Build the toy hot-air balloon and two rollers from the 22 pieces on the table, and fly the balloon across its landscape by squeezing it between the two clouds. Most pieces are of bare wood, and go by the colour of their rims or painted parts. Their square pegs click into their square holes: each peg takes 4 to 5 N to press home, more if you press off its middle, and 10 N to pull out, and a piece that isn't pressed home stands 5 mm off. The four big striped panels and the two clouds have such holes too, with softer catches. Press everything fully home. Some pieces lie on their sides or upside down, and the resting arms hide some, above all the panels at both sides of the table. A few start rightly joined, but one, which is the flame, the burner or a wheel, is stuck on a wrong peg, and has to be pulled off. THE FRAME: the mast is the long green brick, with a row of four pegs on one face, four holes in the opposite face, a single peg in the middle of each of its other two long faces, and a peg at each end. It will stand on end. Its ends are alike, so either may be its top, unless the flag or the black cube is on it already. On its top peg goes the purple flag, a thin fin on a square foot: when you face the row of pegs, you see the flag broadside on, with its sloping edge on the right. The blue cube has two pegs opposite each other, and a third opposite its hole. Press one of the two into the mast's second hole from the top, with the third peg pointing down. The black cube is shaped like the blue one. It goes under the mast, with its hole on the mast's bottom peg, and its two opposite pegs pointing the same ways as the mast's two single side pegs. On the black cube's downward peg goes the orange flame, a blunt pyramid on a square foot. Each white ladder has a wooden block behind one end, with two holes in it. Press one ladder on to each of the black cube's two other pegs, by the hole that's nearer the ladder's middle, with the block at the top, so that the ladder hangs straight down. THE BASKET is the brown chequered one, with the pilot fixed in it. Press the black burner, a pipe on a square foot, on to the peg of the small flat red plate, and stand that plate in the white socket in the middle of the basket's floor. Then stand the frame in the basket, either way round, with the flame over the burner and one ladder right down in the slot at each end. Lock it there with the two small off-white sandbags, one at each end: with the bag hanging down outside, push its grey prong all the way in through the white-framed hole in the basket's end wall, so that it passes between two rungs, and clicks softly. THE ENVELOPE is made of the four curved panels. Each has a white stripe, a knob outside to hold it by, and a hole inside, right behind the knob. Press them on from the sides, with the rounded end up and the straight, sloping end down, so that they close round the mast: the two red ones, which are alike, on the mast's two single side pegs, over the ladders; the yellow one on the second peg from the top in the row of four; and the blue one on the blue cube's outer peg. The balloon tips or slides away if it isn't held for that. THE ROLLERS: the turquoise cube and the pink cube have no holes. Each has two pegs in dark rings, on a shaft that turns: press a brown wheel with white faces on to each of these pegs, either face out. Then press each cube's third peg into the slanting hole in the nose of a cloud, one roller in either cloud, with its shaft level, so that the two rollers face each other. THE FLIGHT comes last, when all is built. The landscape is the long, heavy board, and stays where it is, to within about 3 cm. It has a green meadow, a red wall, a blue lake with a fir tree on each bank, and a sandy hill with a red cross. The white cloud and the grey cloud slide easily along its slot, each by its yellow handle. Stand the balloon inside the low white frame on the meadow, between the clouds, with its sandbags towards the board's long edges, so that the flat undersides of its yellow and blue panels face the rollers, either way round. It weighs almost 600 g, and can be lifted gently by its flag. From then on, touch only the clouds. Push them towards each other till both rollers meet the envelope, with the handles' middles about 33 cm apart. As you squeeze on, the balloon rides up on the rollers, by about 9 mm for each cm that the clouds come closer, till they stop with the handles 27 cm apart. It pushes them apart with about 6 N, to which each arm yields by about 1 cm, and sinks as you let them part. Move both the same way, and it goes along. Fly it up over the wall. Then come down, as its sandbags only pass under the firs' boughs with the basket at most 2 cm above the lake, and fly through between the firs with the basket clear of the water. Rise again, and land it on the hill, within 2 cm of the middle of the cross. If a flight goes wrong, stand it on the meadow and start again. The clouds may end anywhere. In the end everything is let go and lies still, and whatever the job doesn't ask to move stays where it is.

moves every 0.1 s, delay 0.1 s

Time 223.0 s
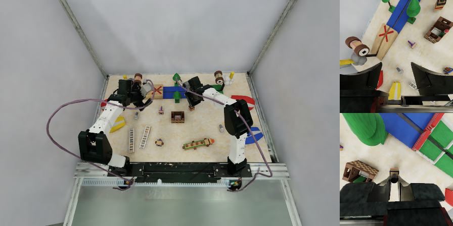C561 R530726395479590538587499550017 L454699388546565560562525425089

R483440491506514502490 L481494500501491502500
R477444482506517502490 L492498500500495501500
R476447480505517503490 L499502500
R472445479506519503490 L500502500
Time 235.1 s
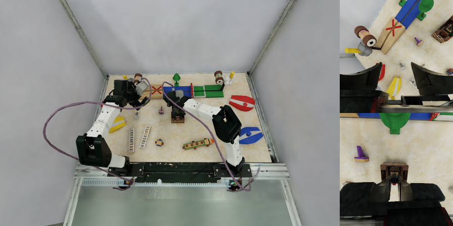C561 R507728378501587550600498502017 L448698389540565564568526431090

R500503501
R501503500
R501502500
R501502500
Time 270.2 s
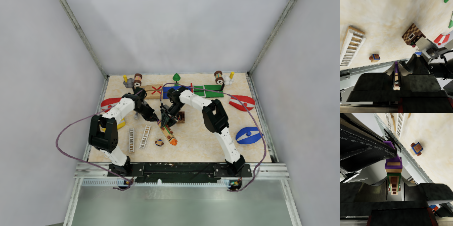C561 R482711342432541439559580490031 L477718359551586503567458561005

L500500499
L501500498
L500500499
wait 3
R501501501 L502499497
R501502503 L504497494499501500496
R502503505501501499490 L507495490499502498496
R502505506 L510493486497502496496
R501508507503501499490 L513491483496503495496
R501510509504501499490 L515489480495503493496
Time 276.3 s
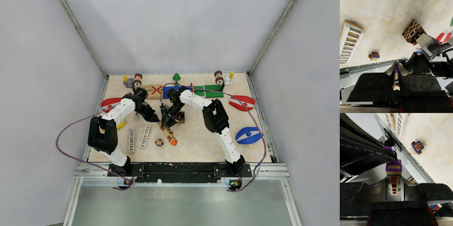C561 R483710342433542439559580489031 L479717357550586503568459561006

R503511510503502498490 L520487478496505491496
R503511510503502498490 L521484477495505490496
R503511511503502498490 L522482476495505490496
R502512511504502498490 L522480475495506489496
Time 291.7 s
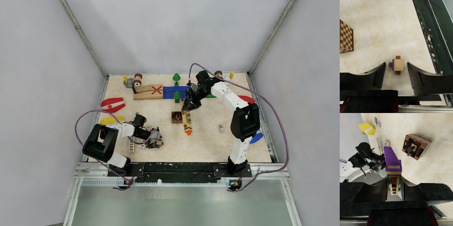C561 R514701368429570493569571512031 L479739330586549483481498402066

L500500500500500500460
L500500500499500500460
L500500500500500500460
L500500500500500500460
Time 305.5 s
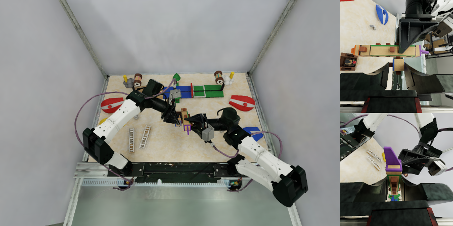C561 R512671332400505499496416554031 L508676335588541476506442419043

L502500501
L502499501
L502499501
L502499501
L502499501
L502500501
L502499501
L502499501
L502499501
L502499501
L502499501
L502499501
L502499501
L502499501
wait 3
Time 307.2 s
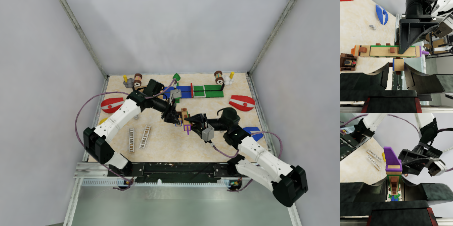C561 R512671332400505500496416555031 L508676336588541476505441419043

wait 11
R500500499 L502500499
R499500498 L504499499
R499500497500498500490 L507499499500501499490
R498500496 L510498499
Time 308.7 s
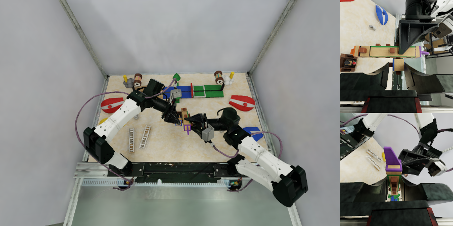C561 R512671332400504500496416554031 L509676336588541476505441419043

R498500496 L512498499501502498490
R497501495499497500490 L514498499502502498490
R497501494499496500490 L514497499503502497490
R496501493499496500490 L516497499503503497490
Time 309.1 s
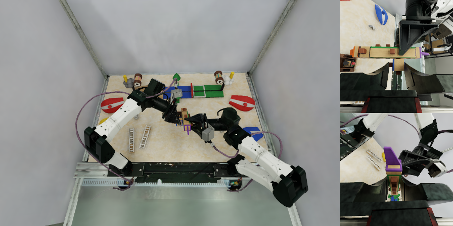C561 R512671332400504500496416554031 L509676335588541475505440420043

R496500493500496500490 L515496499503503496490
R496500493500496500490 L515496499503503496490
R497500495501497500490 L512497500503502497490
R498500497501498500490 L509497500503502497490
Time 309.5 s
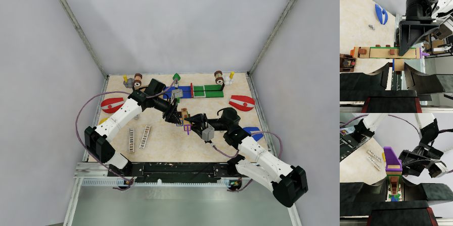C561 R512671332400505500496416555031 L510676336588541475506440420043

R499499499501499500490 L506498501502501497490
L506498501502501497490
R500500501501500500490 L503499501502501498490
R501500502 L500499502502500498490
R501500502
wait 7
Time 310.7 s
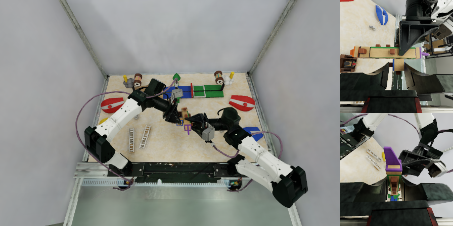C561 R512671333400504500496416554031 L510676336588541476505441419043

hold
hold
hold
hold
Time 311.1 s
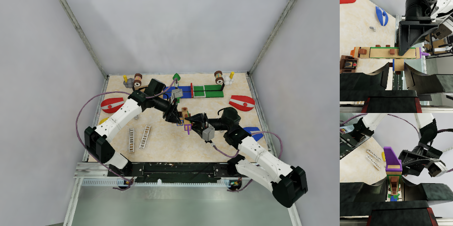C561 R512671333400504500496416554031 L510676336588540476504442419043

hold
L500500499499500500532
L500500499499500500532
L500500499499500500530
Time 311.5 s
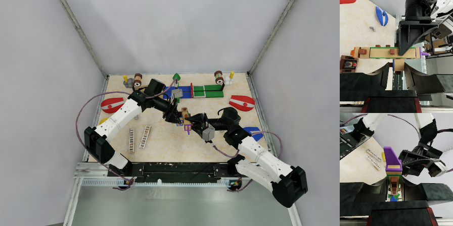C561 R512671333400505499496416554031 L510675336589539475503442418071

L498503499
R500498500 L497505498498499504500
R500498500 L497506498498499504500
R500498501 L497506498498499504500
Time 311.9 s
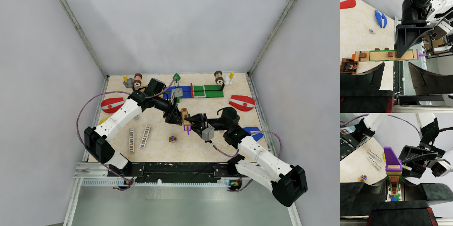C561 R512672332400505499495416555031 L511674336589537475501443418073

R500498501 L496506499498498504500
R501498501 L496506499498498504500
R501497501 L496506499498498504500
R501498502 L497506499498498504500
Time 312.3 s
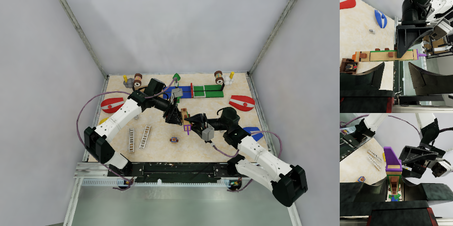C561 R512672332400505499495416555031 L511674336589537475501443418073

R501498502 L497506499498498504500
R501498502 L497507499498498504500
R501498502 L497507500498498504500
R501498502 L497506500498498504500
R501498502 L497506500498498504500
R501498501 L497506500498498504500
R500498501 L497506500498498504500
R500498501 L497506500498498504500
R501498501 L497506500498499504500
R501498501 L487501503498498504500
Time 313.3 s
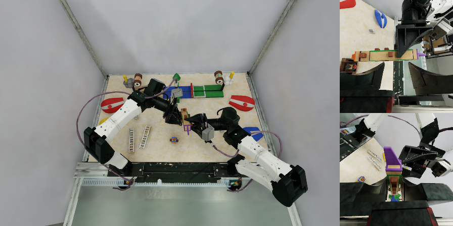C561 R512672332400505499495416555031 L510674336589538475501442418073

R501498501 L478496507499498504500
R501498501 L469490510501499502500
R501498501 L464482513504500499500
R501498501 L473499505509502495495
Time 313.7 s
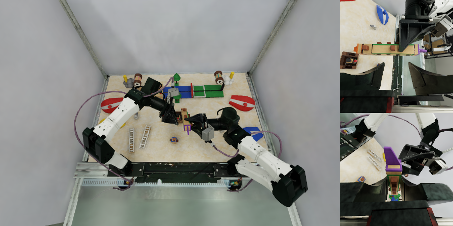C561 R512672332400505499495416554031 L503673339589540478507442419073

R500498501 L482520495512504493495
L492525491510505494500
L500528495513504492495
R500499502 L508527501516504490495
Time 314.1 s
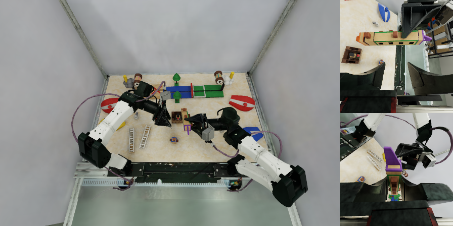C561 R512672332400505499495416554031 L498680336590539479503447415068

L509534500516503490500
L510535502517503489495
L512533505519502488495
L512531506518502488500
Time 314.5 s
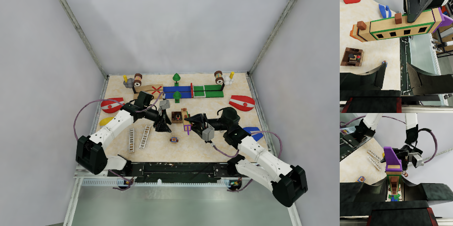C561 R512672332400505499495416554031 L498694334592535482499456410060

L512531506518502488500
L513530507519501488500
L512529506518501489500
L511531505519501489500
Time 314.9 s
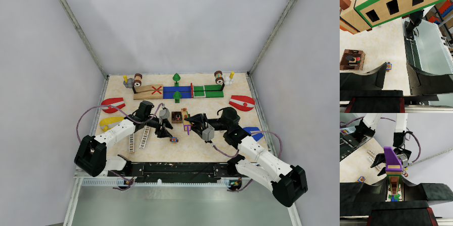C561 R512672332400505499495416554031 L499707332594529484494467406060

L511531508519501489500
L511533509517500490500
L509523510513500492500
L509515510513499493500
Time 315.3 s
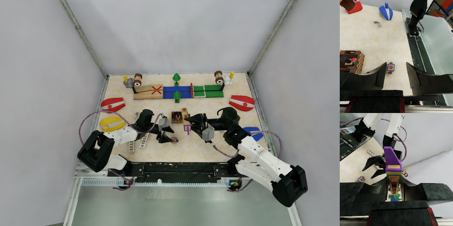C561 R512672332400505499495416554031 L500719330596524485490478403060

L508510510513499493500
L507514507511499494500
L505517506508499496500
L505514506507499496500
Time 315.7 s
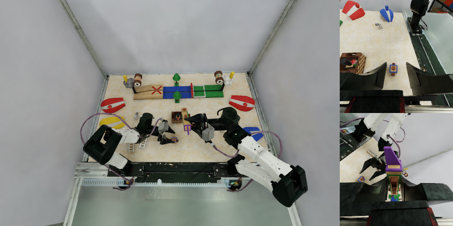C561 R512672332400505499495416554031 L501723331597520486489488401060

L505510507507499497500
L504509505506499497500
L503510504505499498500
L503512503505498498500
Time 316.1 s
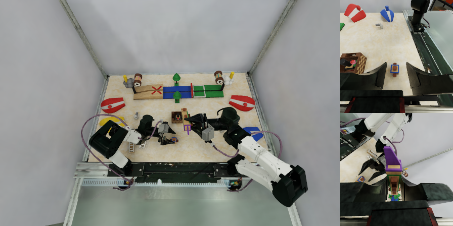C561 R512672332400505499495416554031 L502725332598517487488493401060

L502511503504498499500
L502508504503498499500
L502505506
L502504506
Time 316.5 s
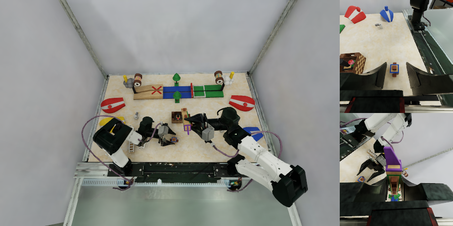C561 R512672332400505499495416554031 L502726331598516487488497401060

L501506504
L501507504
L500507503499498502500
L500508503498498502500
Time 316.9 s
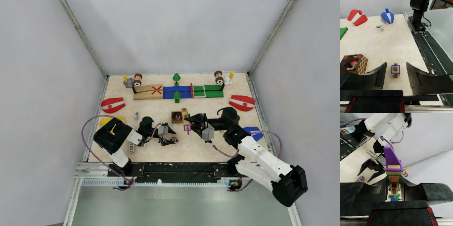C561 R512671332400505499495416554031 L503726332598515487488498401060

L500508503498498502500
L500508503498498502500
L500508503498498502500
L500508503498498502500
L500507503499498502500
L501504504
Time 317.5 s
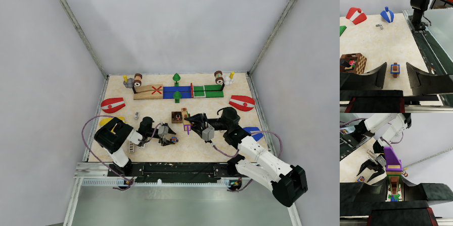C561 R512671332400505499496416554031 L502728331598516487488496401060

L501501504
L501500503
L501500503
L501500503
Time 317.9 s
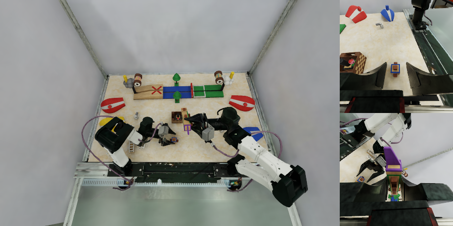C561 R512671332400505499496416554031 L502728332598516488489496401060

L501500503
L501500502
L501500502
L501500502
L501500502
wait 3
L501508502
L502515502
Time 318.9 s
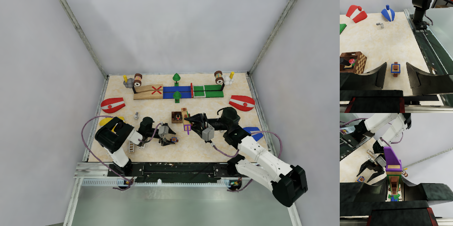C561 R512671332400505499496416554031 L502728332598517489489496401060

L502520501
L502512502
L502505503504501497500
L502502503504501497500
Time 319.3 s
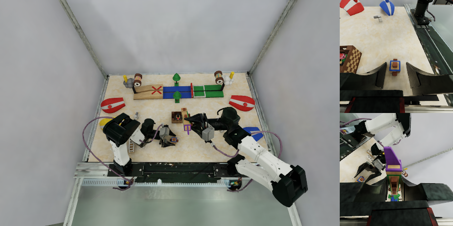C561 R512671332400505499496416554031 L503735332598518489490494401060

L502505502503501498500
L501506501503501498500
L502501502503501498500
L502501502503501497500
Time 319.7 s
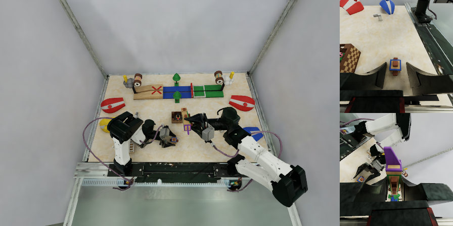C561 R512671332400505499496416554031 L503738332598518488490494401060

L502502502503501497500
L502503502503502498500
L501500501502502498500
L501500501
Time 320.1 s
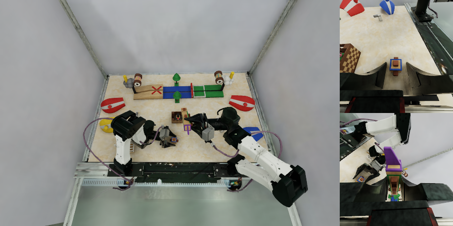C561 R512671332400505499496416554031 L503739332598517489489496401060

hold
hold
L501500500500501500460
L501500500500501500460
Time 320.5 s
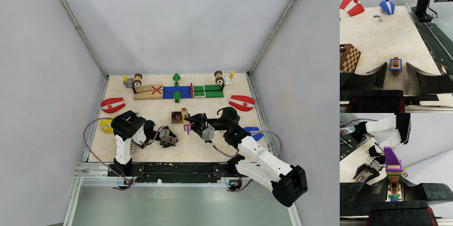C561 R512671332400505499496416554031 L503739332598517489489496401048

L501500500500501500460
L500500500500501500470
L500500500500501500470
L500500500500501500470
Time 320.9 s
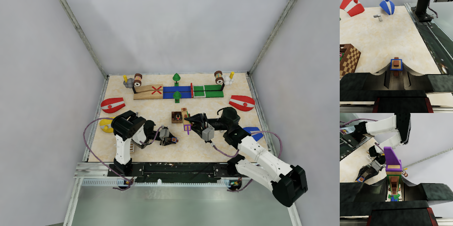C561 R512671332400505499496416554031 L503739332598517489489496401031

hold
hold
hold
hold
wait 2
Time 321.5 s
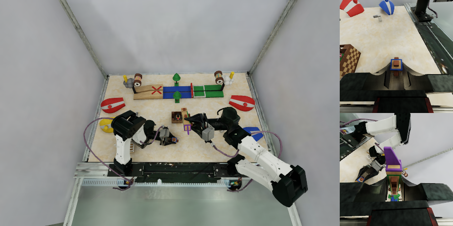C561 R512671332400505499496416554031 L503739332598517488488496401031

hold
R501498501507500501490 L500488500
R502497503514500502490 L500475499
R503496504521500503490 L500463499
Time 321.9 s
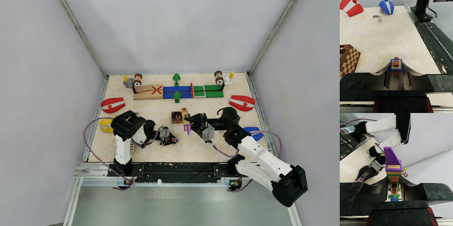C561 R512671333400504499496414552031 L503738332598517487488495401031

R503496504524499504490 L501455501
R504499505526499503490 L498457500493498500490
R504503503526498503490 L497461500483497502490
R504507502526497502490 L494462500475496502490
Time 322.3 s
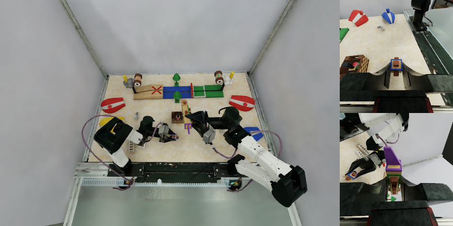C561 R513666335400500501500404529031 L503723333598515488488496401031

R504508501525497502490 L491460500470496502490
R504507501526497502490 L487459501468495502490
R504506501526497502490 L486458501467495503490
R501507499526497502490 L486457499467496502490
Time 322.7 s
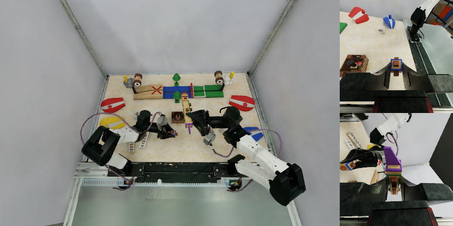C561 R513665336400497499503400505031 L501711334598514489493472404031

R498508497526497503490 L486457499467496502490
R495509495526497503490 L486458498467496502490
R494510495526497503490 L486458498467496502490
R485509494520498502490 L486456498468496502490
